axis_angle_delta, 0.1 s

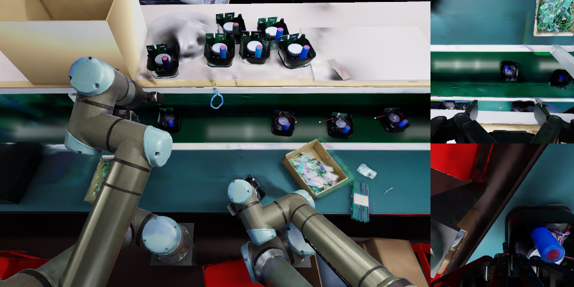R 163 -111 55, 19 -29 -94, 84 54 0, 4. L 373 282 447, 52 -3 -86, 3 100 -2, 88. Camera -126 37 1038, 50 2 -86, 2 -100 -2

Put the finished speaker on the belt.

right position: 1.8 0.2 0.0; rotation: 0.05 0.00 1.00 3.4; gripper: 0.0
left position: 0.0 0.0 0.0
